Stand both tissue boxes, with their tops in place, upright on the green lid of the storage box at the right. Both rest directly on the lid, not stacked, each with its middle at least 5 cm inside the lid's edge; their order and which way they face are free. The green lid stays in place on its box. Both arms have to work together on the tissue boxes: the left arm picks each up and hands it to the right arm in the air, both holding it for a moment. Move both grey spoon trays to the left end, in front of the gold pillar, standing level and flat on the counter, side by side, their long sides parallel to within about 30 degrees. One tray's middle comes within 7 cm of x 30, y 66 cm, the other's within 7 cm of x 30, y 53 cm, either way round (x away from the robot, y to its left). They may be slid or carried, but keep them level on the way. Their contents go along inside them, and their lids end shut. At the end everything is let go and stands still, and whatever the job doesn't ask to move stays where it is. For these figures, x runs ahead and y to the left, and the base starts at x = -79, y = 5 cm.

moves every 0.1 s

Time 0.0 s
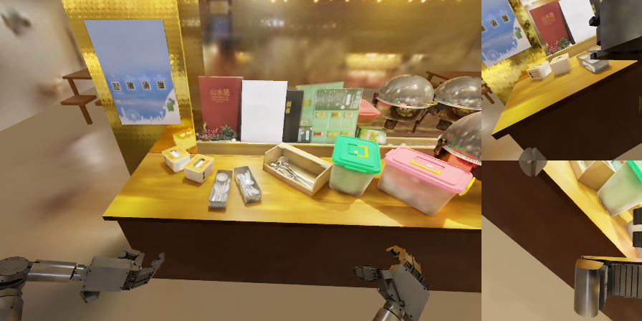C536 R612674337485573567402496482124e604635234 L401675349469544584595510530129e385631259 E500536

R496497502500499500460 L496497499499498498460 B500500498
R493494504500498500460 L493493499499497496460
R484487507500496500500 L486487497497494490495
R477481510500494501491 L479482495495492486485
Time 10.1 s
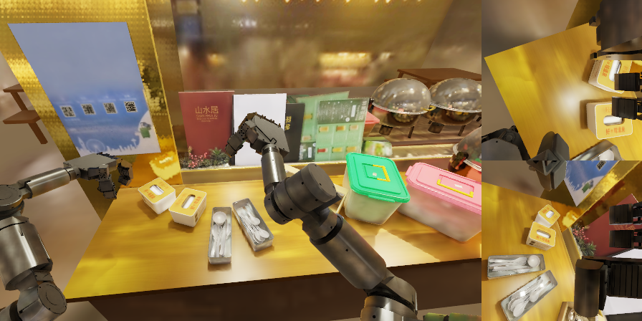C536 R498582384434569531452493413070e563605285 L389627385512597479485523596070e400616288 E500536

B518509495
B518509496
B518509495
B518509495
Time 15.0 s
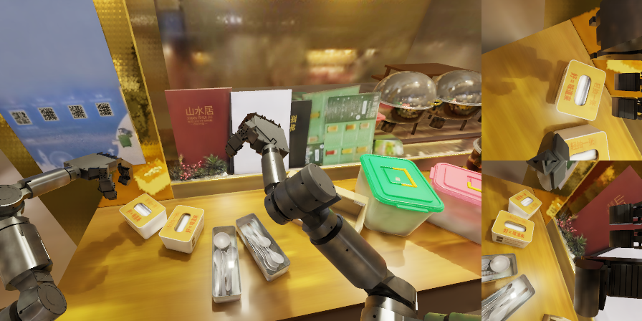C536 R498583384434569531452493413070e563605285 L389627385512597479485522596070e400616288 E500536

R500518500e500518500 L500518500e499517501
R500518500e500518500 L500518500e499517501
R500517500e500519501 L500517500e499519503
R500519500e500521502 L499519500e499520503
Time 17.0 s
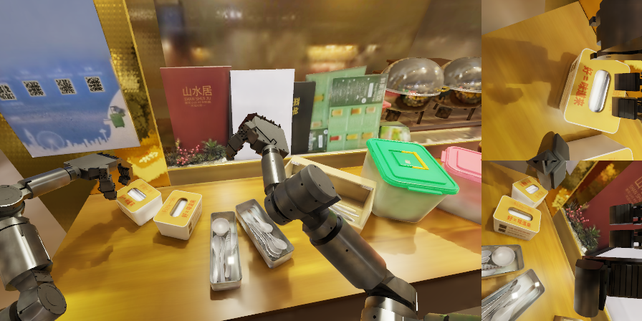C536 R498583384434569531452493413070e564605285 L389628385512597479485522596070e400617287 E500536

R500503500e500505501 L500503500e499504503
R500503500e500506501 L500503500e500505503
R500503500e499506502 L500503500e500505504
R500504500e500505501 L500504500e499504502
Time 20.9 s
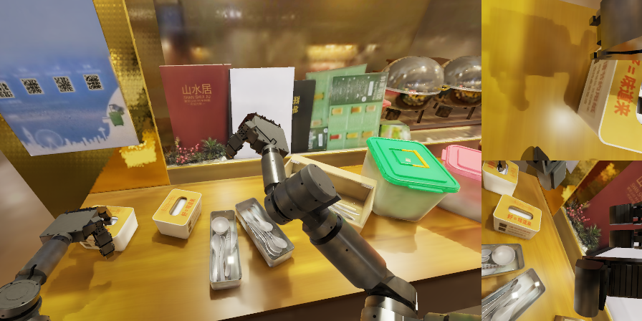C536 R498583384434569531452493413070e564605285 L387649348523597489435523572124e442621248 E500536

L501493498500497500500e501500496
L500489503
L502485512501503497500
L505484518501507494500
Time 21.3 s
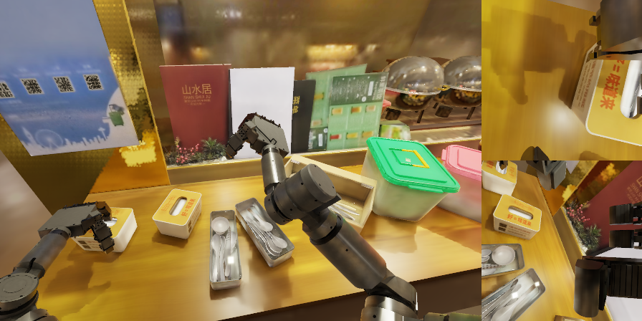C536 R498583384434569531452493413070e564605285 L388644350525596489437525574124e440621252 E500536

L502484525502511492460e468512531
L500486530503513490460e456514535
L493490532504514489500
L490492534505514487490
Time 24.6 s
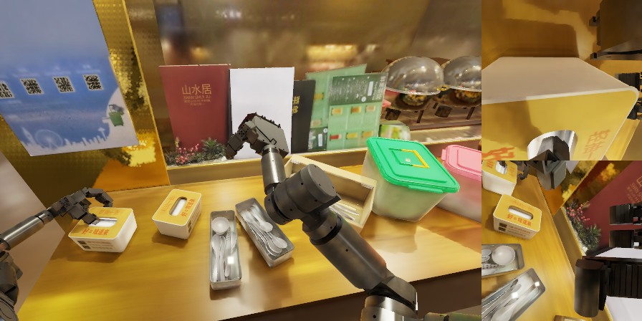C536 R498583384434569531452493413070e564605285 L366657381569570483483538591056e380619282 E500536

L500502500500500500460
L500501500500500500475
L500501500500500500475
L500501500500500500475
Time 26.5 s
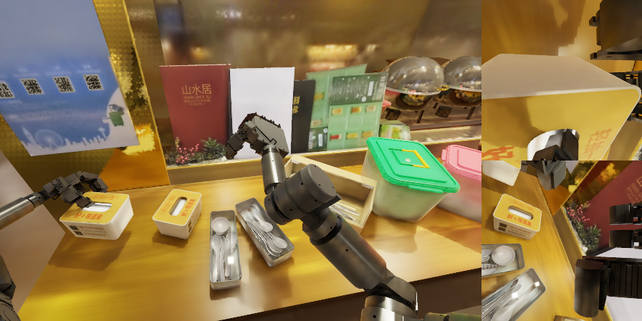C536 R498583384434569531452493413070e564605285 L370636382568571484483538591044e383620281 E500536

L538465504
L547467504502501500490
L553469505503501500490
L556469506504501500490
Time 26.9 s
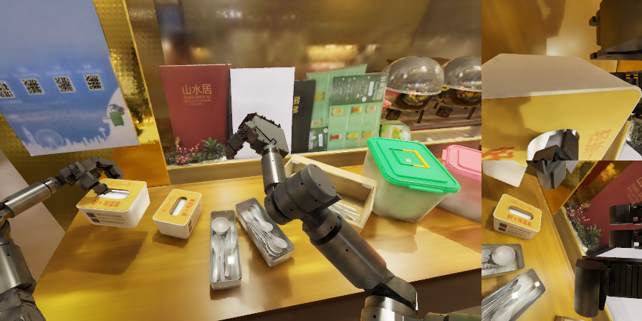C536 R498583384434569531452493413070e564605285 L391622383568572485484535592044e395621281 E500536

L558469506504502499490e544495507
L558469506503502499490e547491508
L559473507503501499490
L560478507503501500490
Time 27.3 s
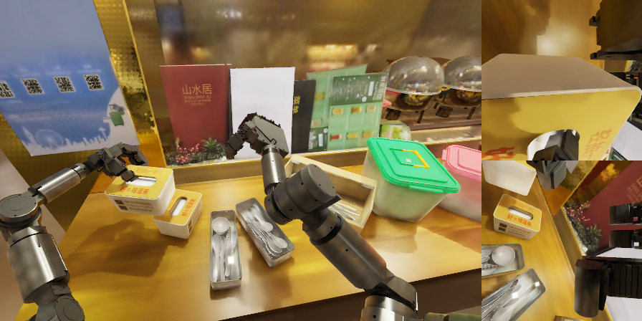C536 R498583384434569531452493413070e564605285 L415611386568572487486530594044e413618282 E500536

L562485506503501499490
L563489506504501499490e550487490
L565495506504501499490e549486487
L567498506503501498490
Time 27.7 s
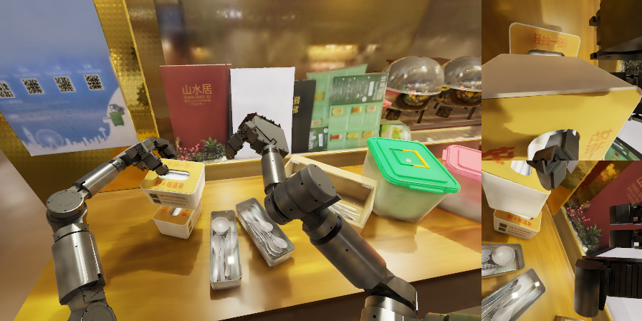C536 R498583384434569531452493413070e564605285 L442607388568573490488525596044e431614278 E500536

L565500506503502499490
L562501506503502499490
L552500505503501499490
L543499504
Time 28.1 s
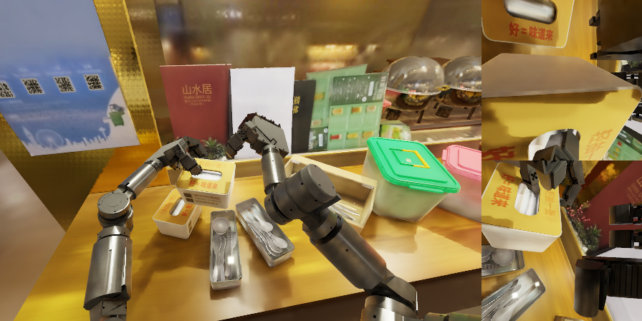C536 R498583384434569531452493413070e564605285 L466608390568573491490521597044e440610272 E500536

L528499503501500499490
L518499502
L508500501
L503499500e497503500
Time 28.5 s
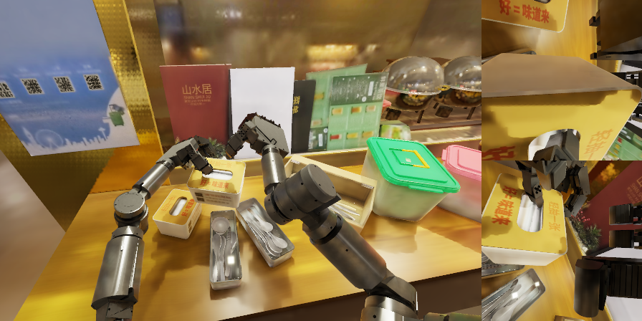C536 R498583384434569531452493413070e564605285 L473608391569572491490521597044e442609271 E500536

Le496503500
hold
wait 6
B501495501
B501490502
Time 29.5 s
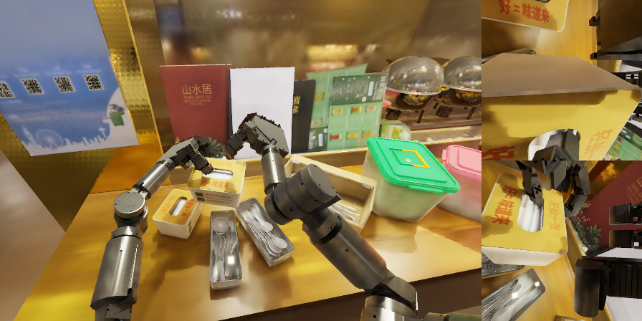C536 R498583384434569531452493413070e564605285 L473607391569572491490521597044e442610271 E500536

B502485503
B502482503
B501480504
B501480504
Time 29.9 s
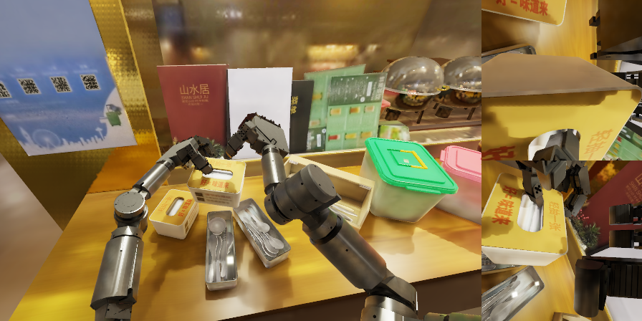C536 R498583384434569531452493413070e564605285 L473607391569572491490521597043e441610271 E500536

B501480505
B501480505
B501480505
B500480504
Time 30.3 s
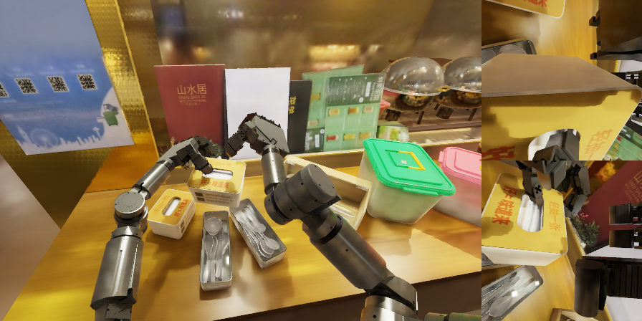C536 R498583384434569531452493413070e564605285 L473607391569572491490521597043e441610271 E500536

B500480504
B500480505
B501480505
B501480505
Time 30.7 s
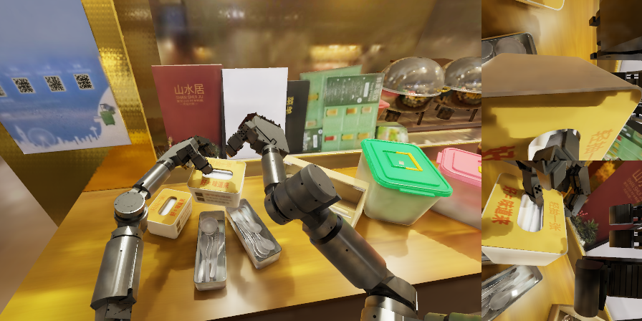C536 R498583384434569531452493413070e564605285 L473607391569572491490521597043e441610271 E500536

B501480504
B501480504
B501481504
B501481505
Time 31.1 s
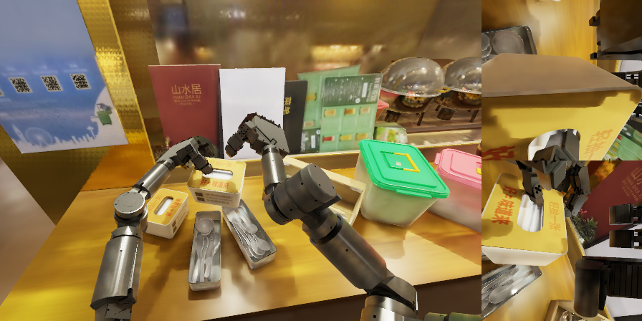C536 R498583384434569531452493413070e564605285 L473607391569572491490521597043e441610271 E500536

B501481505
B500480505
B500480505
B500480504
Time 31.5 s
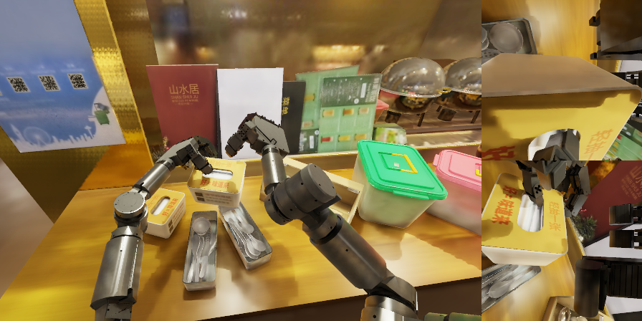C536 R498583384434569531452493413070e564605285 L473607391569572491490521597043e441610271 E500536

B501480504
B501480505
B501480505
B501480505
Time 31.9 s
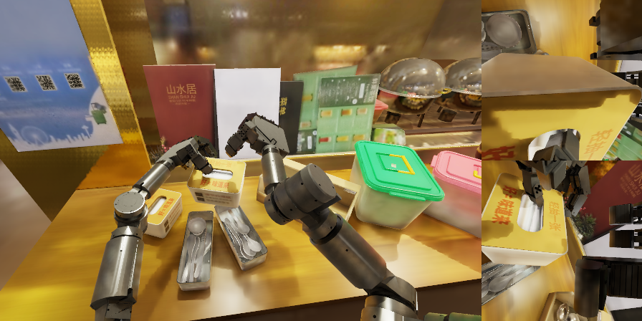C536 R498583384434569531452493413070e564605285 L473607391569572491490521597043e441610271 E500536

B501480504
B501480504
B500480504
B500480505
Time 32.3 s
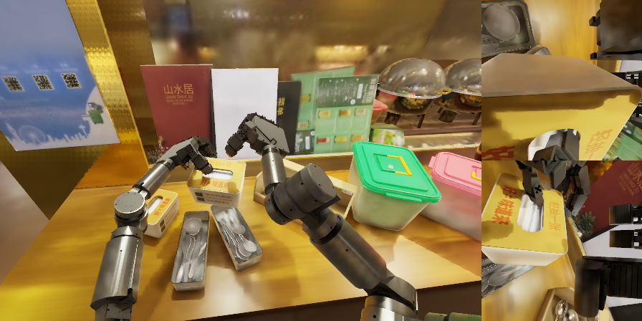C536 R498583384434569531452493413070e564605285 L473607391569572491490521597043e441610271 E500536

B500480505
B501480505
B501481505
B501481505
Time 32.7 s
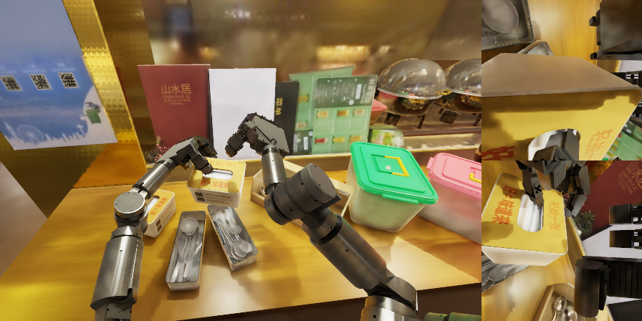C536 R498583384434569531452493413070e564605285 L473607391569572491490521597043e441610271 E500536

B501481504
B501480504
B501480504
B500480505
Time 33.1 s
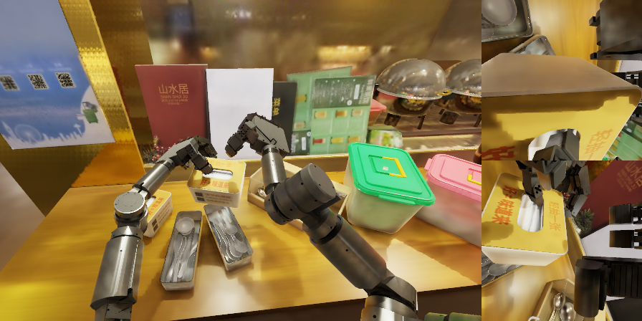C536 R498583384434569531452493413070e564605285 L473607391569572491490521597043e441610271 E500536

B500480505
B500480505
B501480505
B501480504
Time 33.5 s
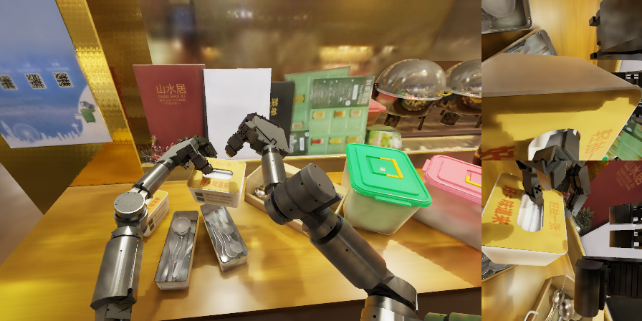C536 R498583384434569531452493413070e564605285 L473607391569572491490521597043e441610271 E500536

B501480504
B501480504
B501480505
B500480505
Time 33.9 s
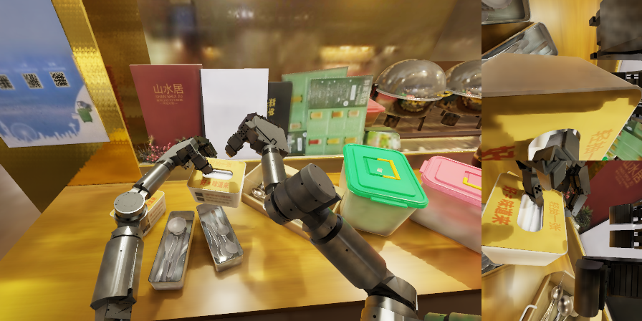C536 R498583384434569531452493413070e564605285 L473607391569572491490521597043e441610271 E500536

B500480505
B500480505
B501481504
B501481504
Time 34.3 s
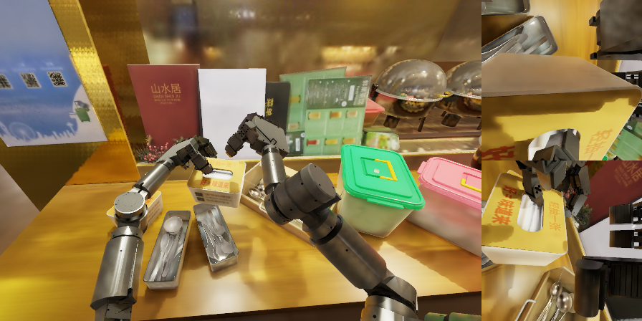C536 R498583384434569531452493413070e564605285 L473607391569572491490521597043e441610271 E500536

B501481505
B501480505
B501480505
B501480505
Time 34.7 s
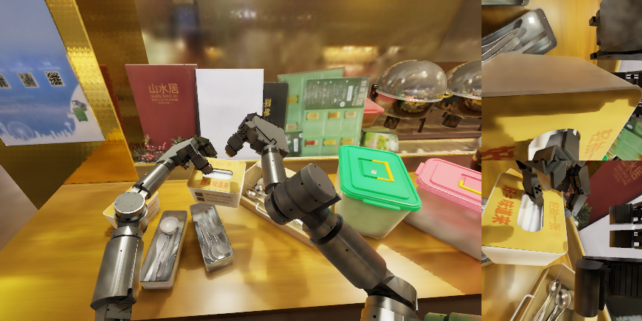C536 R498583384434569531452493413070e564605285 L473607391569572491490521597043e441610271 E500536

B500480504
B500480504
B500480504
B501480505
